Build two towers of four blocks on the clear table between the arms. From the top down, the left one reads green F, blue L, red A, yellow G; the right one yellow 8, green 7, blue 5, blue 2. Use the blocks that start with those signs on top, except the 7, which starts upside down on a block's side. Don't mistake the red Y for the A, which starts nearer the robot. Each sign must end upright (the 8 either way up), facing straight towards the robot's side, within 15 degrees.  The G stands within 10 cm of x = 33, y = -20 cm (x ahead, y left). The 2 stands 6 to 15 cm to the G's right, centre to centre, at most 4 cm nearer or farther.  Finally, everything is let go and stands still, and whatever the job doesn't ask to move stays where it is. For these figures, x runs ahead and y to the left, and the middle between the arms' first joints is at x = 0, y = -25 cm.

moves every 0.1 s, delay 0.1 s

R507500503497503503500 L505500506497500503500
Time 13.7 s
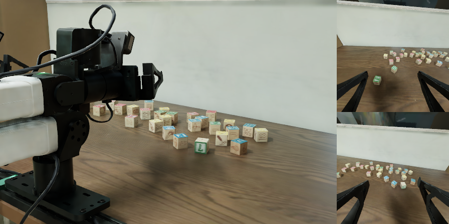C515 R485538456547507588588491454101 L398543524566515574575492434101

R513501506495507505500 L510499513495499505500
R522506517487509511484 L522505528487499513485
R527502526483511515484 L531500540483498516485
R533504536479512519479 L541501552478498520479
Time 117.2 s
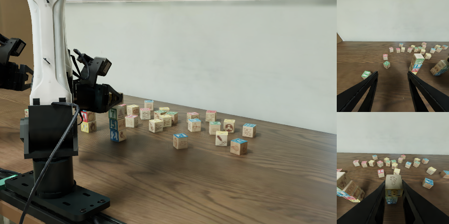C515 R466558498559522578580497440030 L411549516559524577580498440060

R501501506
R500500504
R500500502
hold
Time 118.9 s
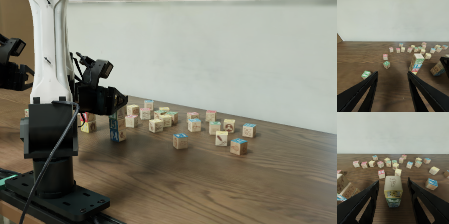C515 R467558500560520578579500439060 L411549516559524577580498440060

R482475461506505504500
R477481452503503503500
R476481448502501502500
R481489455499500500500
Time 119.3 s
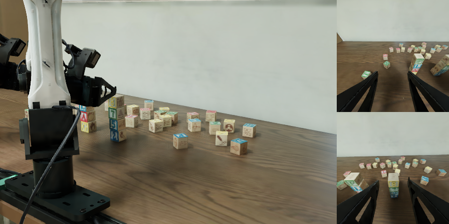C515 R458551489558521579580500441060 L411549516559524577580498440060

R488497463498500499500
R496502476
R501503484
R503502489501503500500
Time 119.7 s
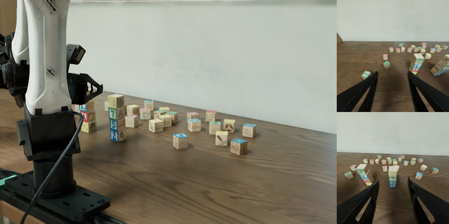C515 R454549482557522579581498442060 L411549516559524577580498440060

R503503490
R502502491
R502502491
R502502493
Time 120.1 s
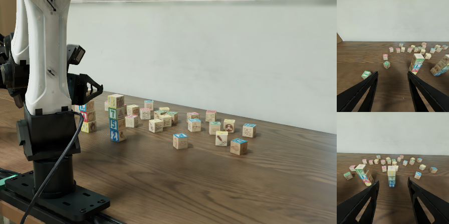C515 R454549481558522578581498441060 L411549516559524577580498440060

R502502495
R501501498
hold
hold
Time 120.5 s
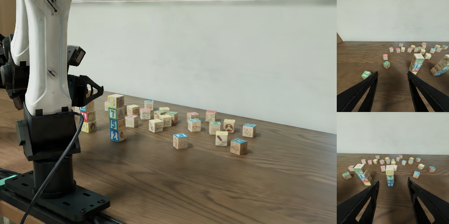C515 R455550480559521578580498440060 L411549516559524577580498440060

hold
hold
hold
hold
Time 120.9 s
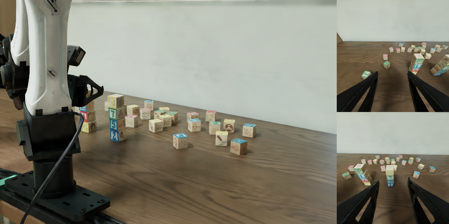C515 R455550480559521578580498440060 L411549516559524577580498440060

hold
hold
hold
hold
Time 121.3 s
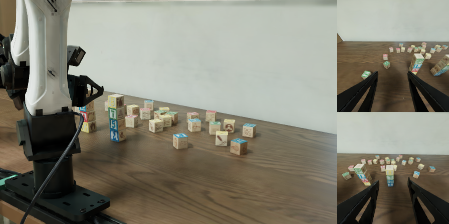C515 R455550480559521578580498440060 L411549516559524577580498440060

hold
hold
hold
hold
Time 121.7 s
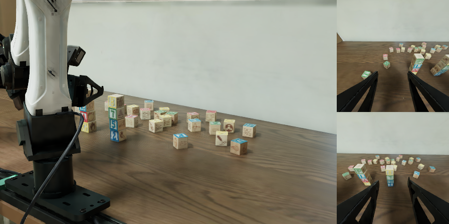C515 R455550480559521578580498440060 L411549516559524577580498440060

done
